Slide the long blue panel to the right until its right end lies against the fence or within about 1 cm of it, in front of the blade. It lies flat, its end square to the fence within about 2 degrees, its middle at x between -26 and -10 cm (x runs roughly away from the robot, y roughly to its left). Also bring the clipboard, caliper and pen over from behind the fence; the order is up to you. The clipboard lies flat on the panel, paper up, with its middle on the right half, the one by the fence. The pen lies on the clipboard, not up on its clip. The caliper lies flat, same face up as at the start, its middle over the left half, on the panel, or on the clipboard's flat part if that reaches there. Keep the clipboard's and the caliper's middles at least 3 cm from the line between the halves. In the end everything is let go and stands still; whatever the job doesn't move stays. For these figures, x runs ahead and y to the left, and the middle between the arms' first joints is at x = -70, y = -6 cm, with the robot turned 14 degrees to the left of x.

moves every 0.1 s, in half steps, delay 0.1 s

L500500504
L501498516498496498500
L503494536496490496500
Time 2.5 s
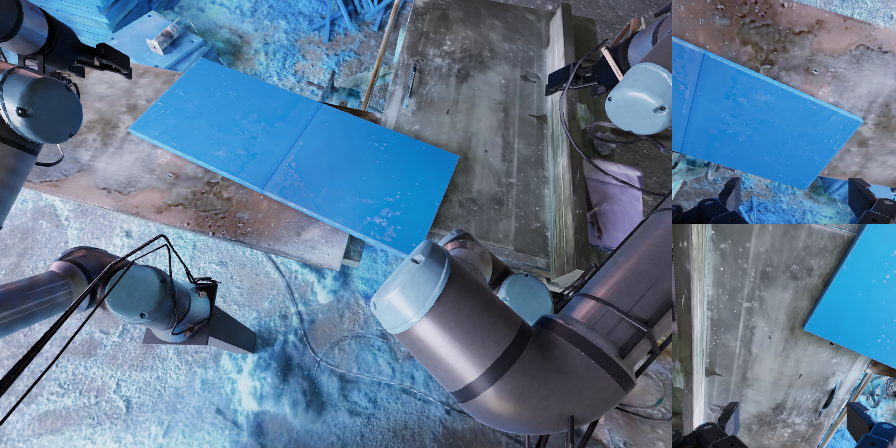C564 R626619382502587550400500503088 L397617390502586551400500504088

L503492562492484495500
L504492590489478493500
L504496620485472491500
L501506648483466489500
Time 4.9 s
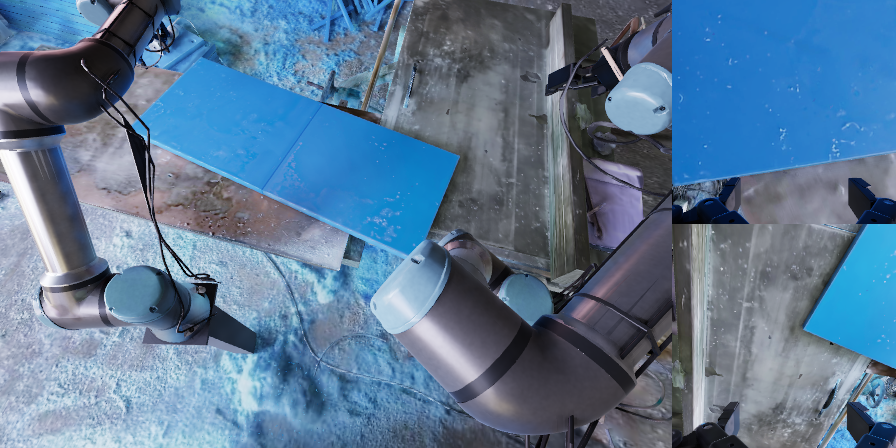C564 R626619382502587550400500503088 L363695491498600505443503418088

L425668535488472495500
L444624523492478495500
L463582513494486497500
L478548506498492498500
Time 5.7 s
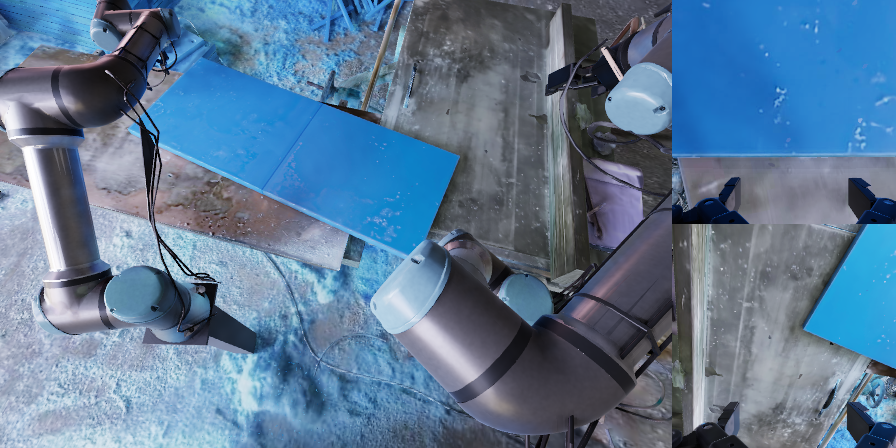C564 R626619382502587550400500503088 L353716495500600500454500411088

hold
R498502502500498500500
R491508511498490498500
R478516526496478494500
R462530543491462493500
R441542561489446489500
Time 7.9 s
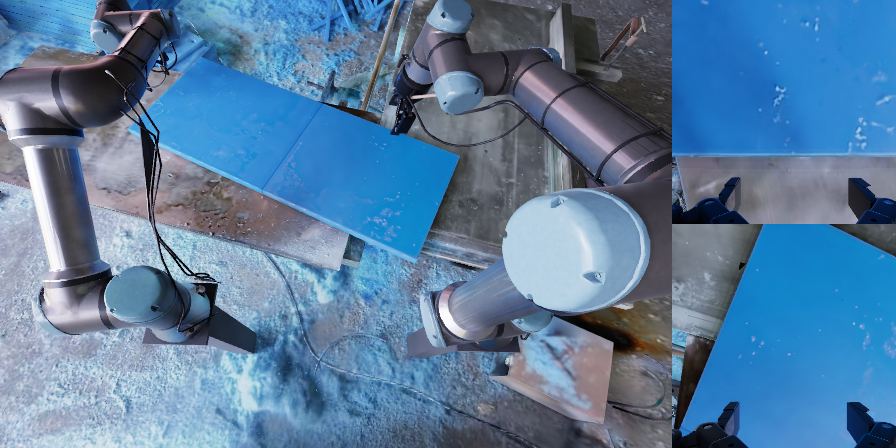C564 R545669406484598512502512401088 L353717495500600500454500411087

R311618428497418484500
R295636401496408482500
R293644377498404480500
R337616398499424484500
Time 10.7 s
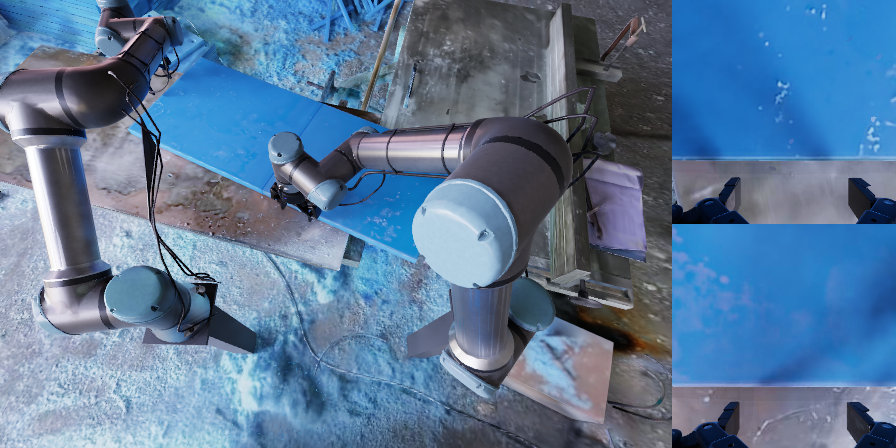C564 R482722364500600500589500455088 L353722496500600501454501411087

R505528510 L505538492
R507518513 L511528489
R512510519 L517518487
R511504517 L521510486
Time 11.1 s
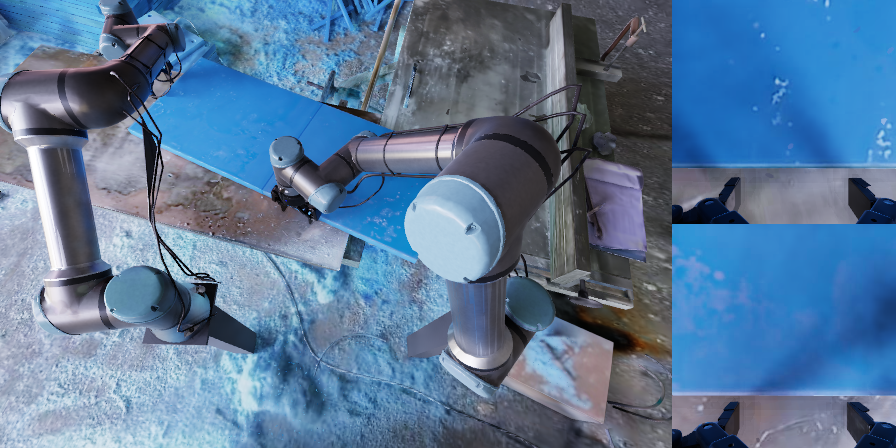C564 R482725365500600500589500455088 L353726495500600501454500411087

R510500517 L521502488
R507500511 L519498488
R505498508 L519498488
R516498503 L523498486
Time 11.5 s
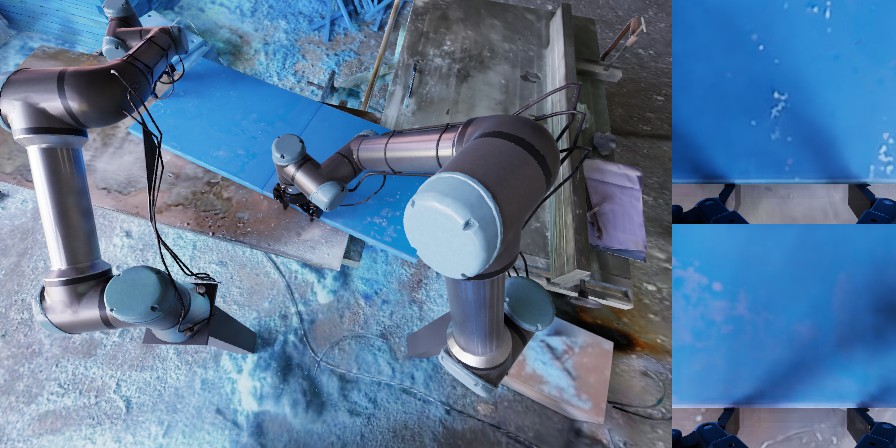C564 R483725366500600500589500455088 L355727494500600501454500411087

R526498500 L529500483
R538498497 L535500481498498498500
R544496494 L536502481
R548496494500498502500 L536502479
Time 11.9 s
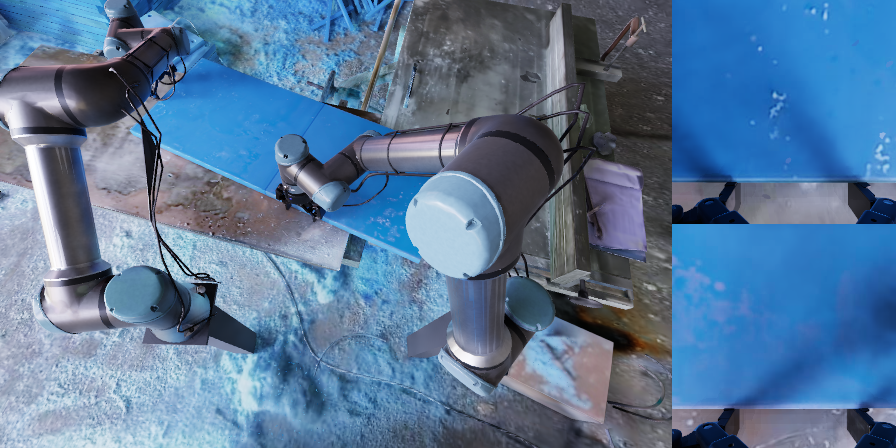C564 R485726366501600499589499455088 L357726493499600501455500411087

R549496492 L536502479
R543496492 L532504479498498498500
R543496492 L532504479
R545496492502498500500 L534504479
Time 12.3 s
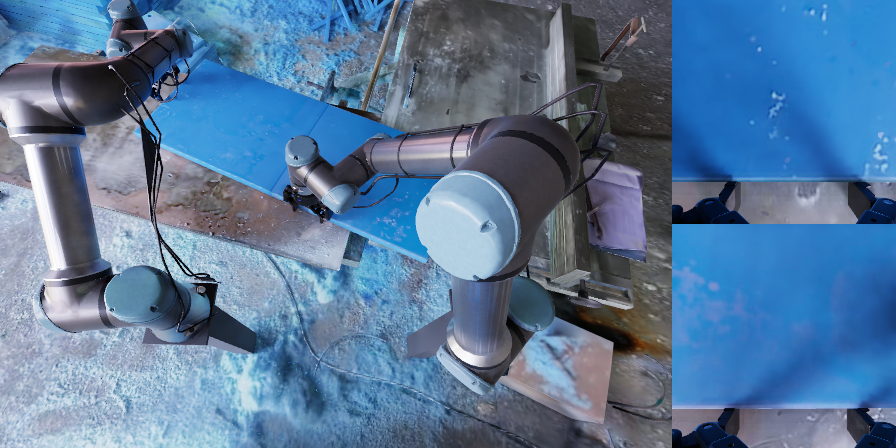C564 R491726365500600499590500456088 L360726490500600501455500410087

R547496492 L536504477498498498500
R549496492 L538504477
R549496492502498500500 L540504475498496500500
R549496492 L540502475
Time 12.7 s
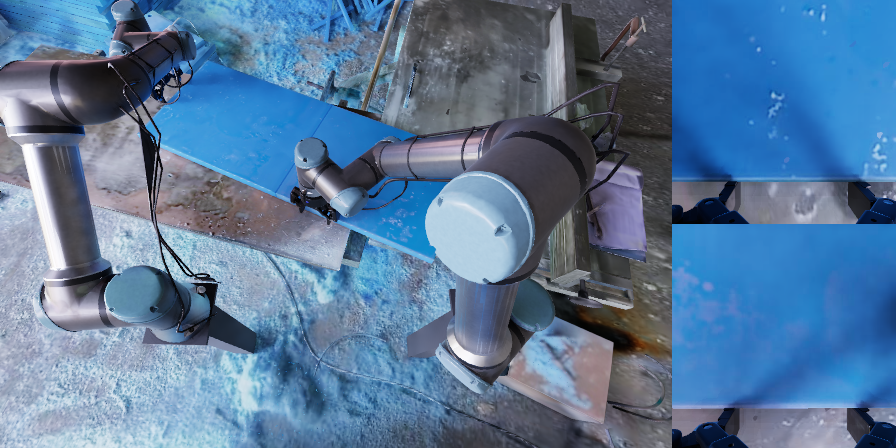C564 R496726364500600499590500456088 L363726488500600500456500410087

R544496494 L536504477
R543496492500498500500 L536502479
R545496492 L536502479
R547496492 L538502477500498498500
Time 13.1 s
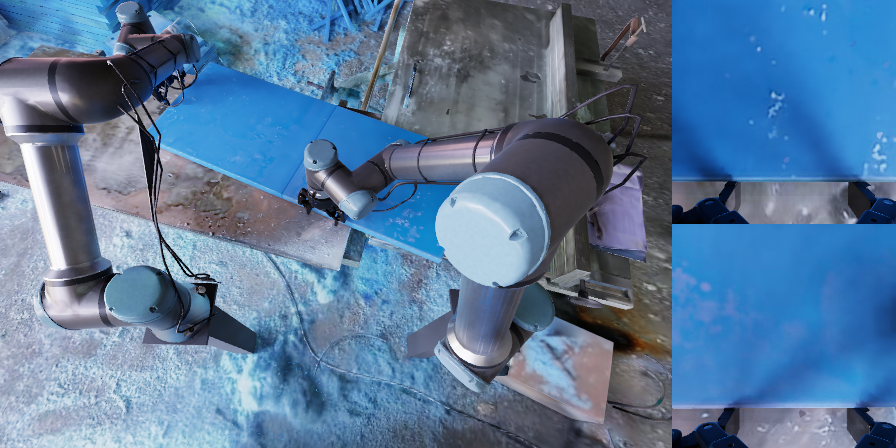C564 R501725363500600500590499457088 L367726486499600500457500410087

R549496492500498500500 L540504476
R549496492 L540502476
R549498492500496502500 L540504476498496498500
R543498492 L536504477
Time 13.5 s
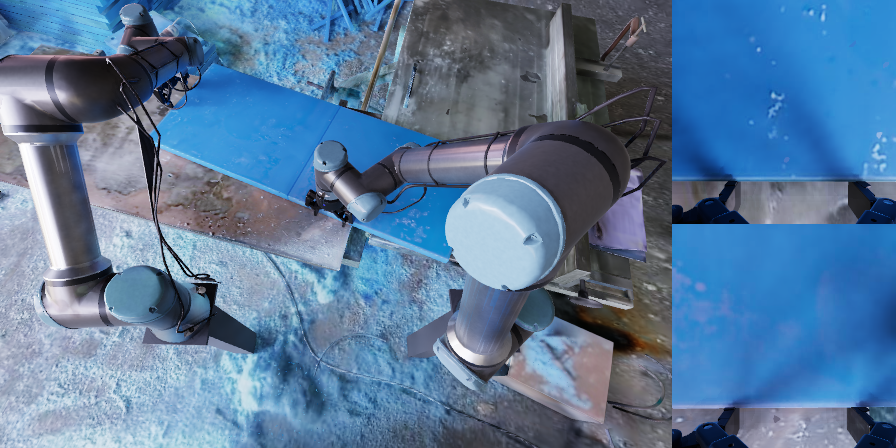C564 R508725361501600499591499458088 L371726483499600501458500409087

R543498492 L536504477
R543496492 L536504477
R545496492 L538502477
R547496492502498500500 L540502476498498498500
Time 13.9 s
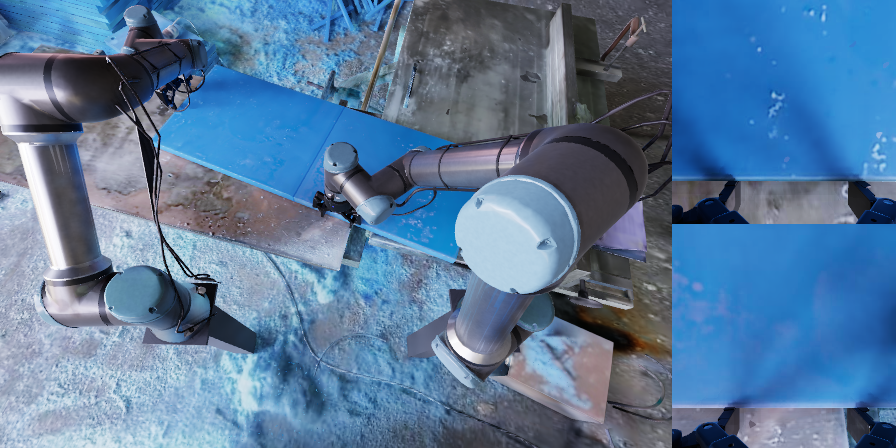C564 R512725360500600499591500459088 L374726481499600500459500409087

R549496490 L540502476
R551498490 L540502476
R545498492 L536504477500498498500
R545498492500498500500 L538504477
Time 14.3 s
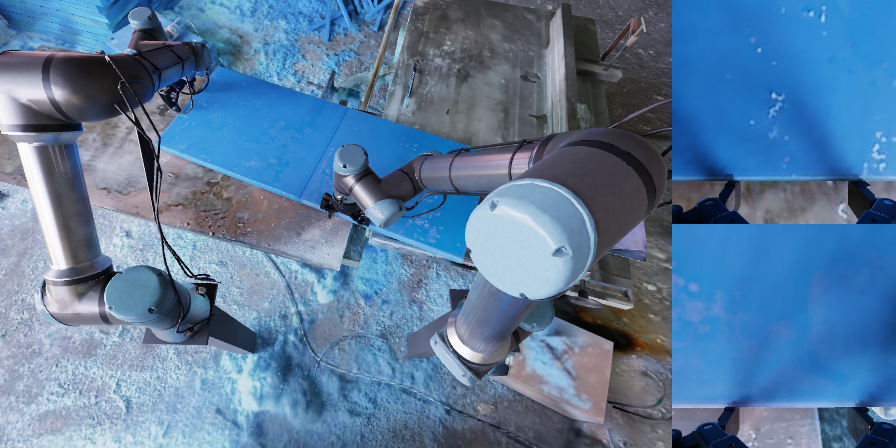C564 R518725359500600500592500460088 L378725479500600500460500408087

R545498492 L538504477500498500500
R545498492 L538504477
R547496492500498500500 L540502476498496500500
R549496492 L540502475
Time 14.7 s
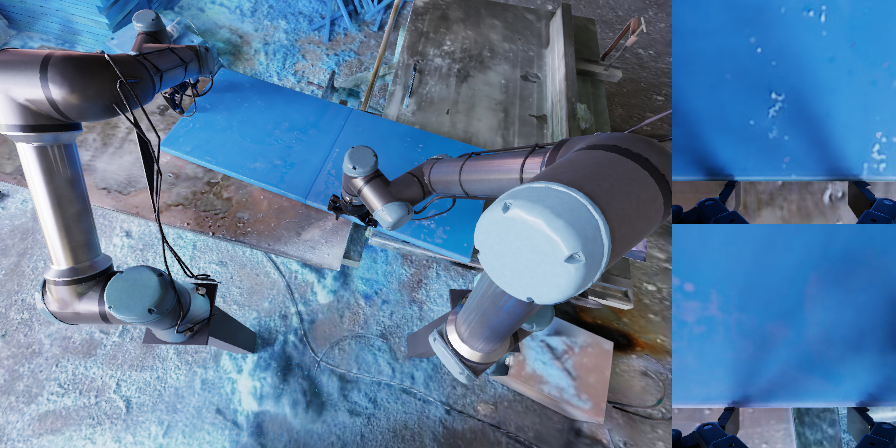C564 R523725358500600499592499461088 L381725477499600501461500408087

R549496492502496500500 L540502475
R543498492 L536502477
R543498492 L536502479
R543498490 L536502477500498498500
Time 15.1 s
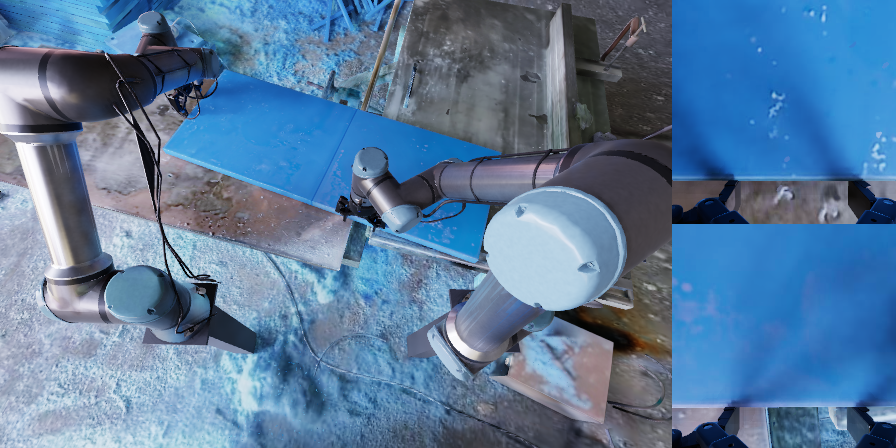C564 R529725357501600500593499462088 L385725474499600500462500407087

R545498490 L538502477
R547498490500498502500 L540502476
R549498492 L542504474498498498500
R549498492 L542504474
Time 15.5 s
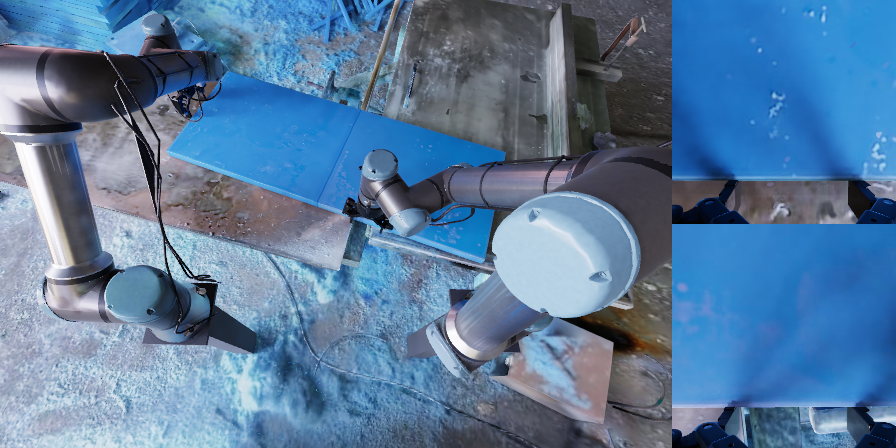C564 R535725355500600500593499463088 L389725472499600501463500407087

R543498492 L538504477
R543498492500498500500 L538504477498498498500
R543498492 L536502477
R545498492 L538502477500496498500
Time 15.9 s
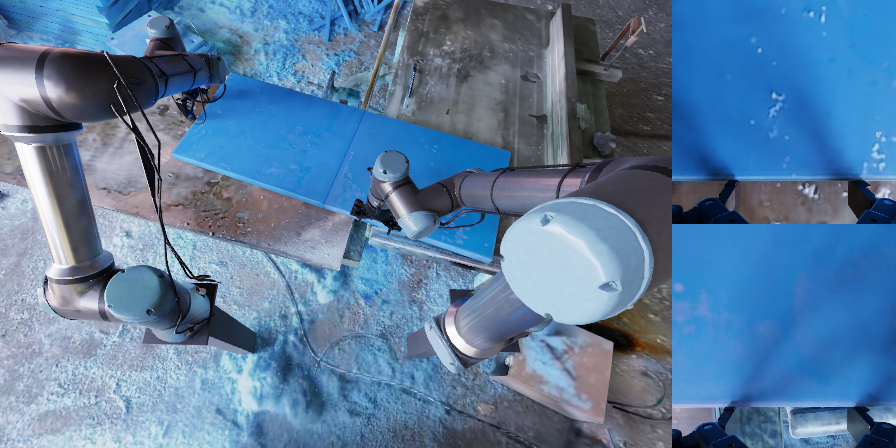C564 R539725354500600499593500464088 L392725470499600500464500407087

R549498492500498500500 L540502475
R549498490 L540502475
R551498490502496500500 L542502474
R543498490 L536502477
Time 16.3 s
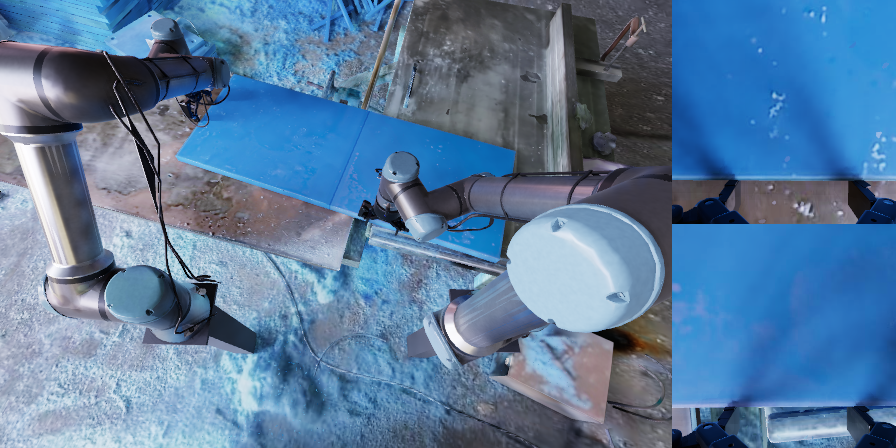C564 R545725354500600499594500465088 L396725467500600501465500406087

R543498490 L538502477498498500500
R543498492 L538502477
R545498492 L538502477
R547498492500498500500 L540502476498498498500
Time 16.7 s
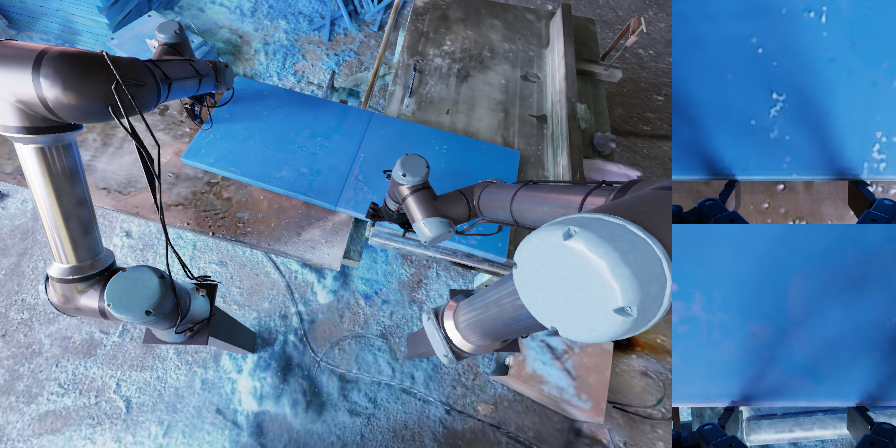C564 R550724352500600500594500466088 L399725465499600500466500406087

R549498490 L540502476
R551498490 L540502475500498498500
R545500490 L538502477
R545500490500498500500 L538502477500498498500
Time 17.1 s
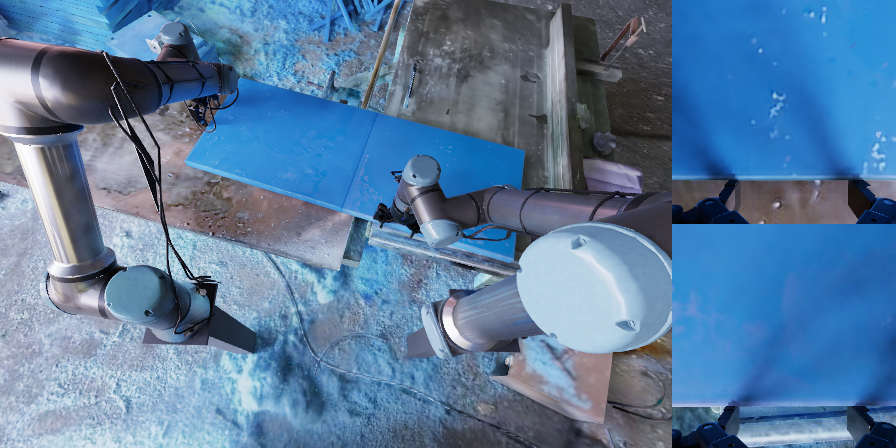C564 R556724351500600500594500467088 L403725462499600500467500406087

R543500492 L538502477
R545498492500496500500 L538502477498498498500
R547498490 L540502475
R549498490 L540502475498496498500
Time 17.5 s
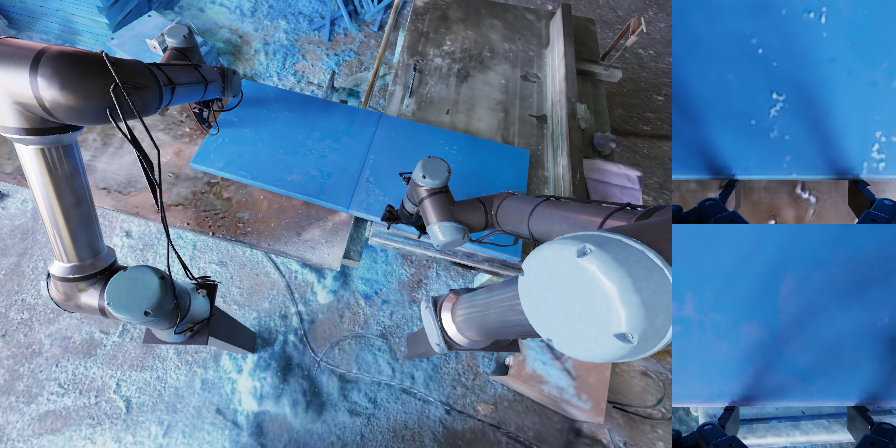C564 R561724350500600500595499468088 L407725460500600501468500405087

R549500490 L542502474
R543500490 L538504477
R543500490500498502500 L538502477
R543500490 L538502477
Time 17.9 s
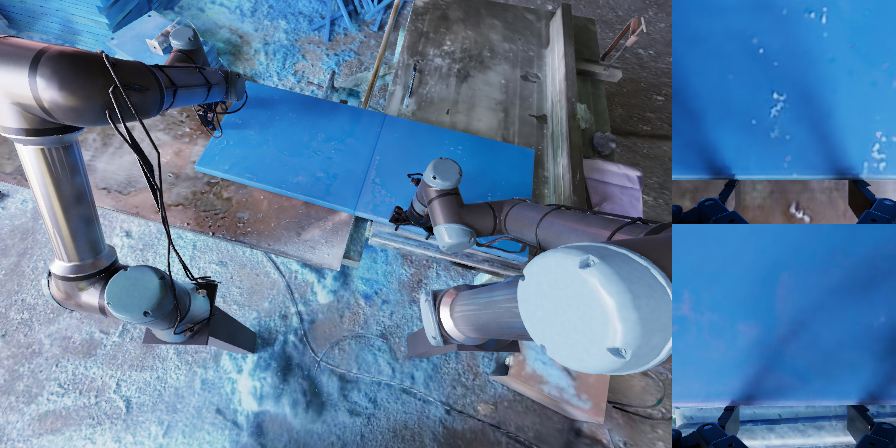C564 R567724349500600500595499469088 L410725457500600500469500405088

R545500490 L538502477500498500500
R547500490500498500500 L540502476
R547498490 L540502475
R545498490500498500500 L538502475498498500500
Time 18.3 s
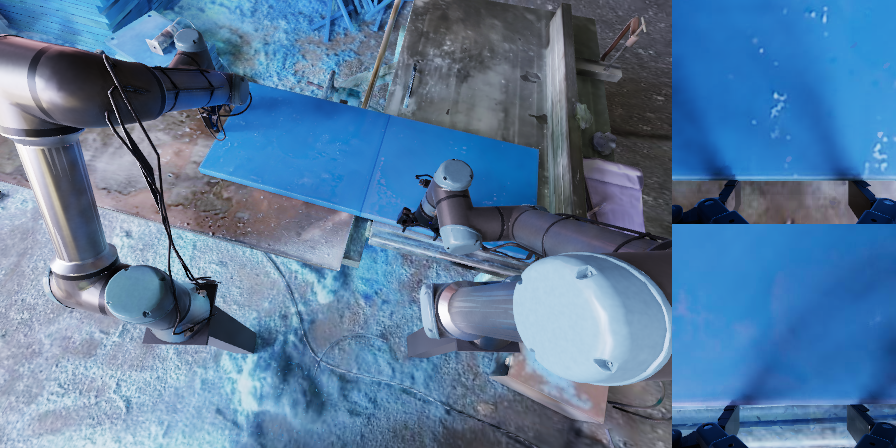C564 R572724348500600500595500470088 L414724455500600501470500405088

R543498492 L536502477
R532500493 L529502482
R530500493 L527504484
R528500494500498500500 L525504484498498498500
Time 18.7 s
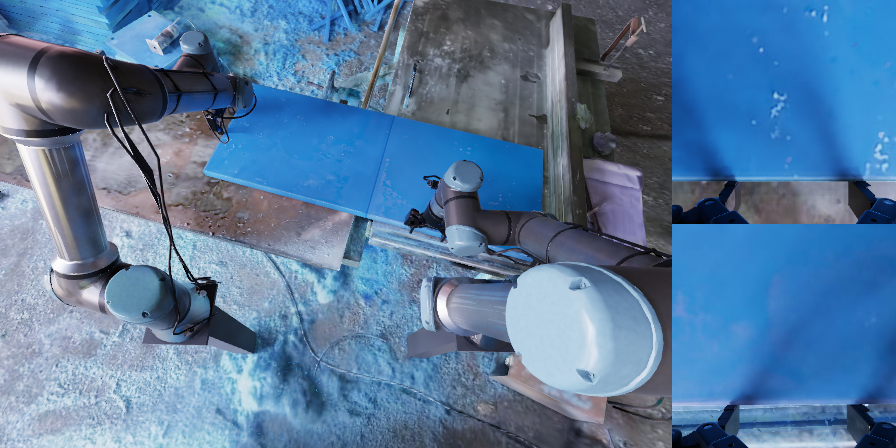C564 R577724348500600499596500471088 L418724453499600500471500404087

R526500494 L525504484
R526500494 L525504484
R524500494 L525502484
R500500500 L500500500500500500500
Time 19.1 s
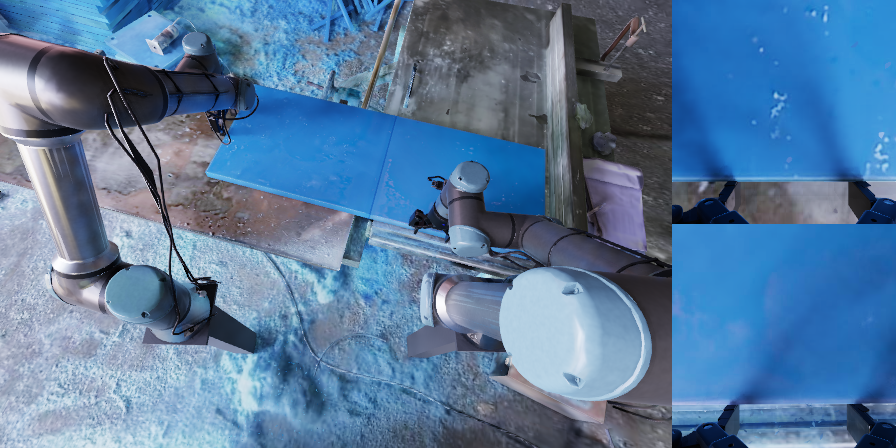C564 R580724347500600499596500471088 L419724452499600500471500404088

R500500500
hold
hold
hold
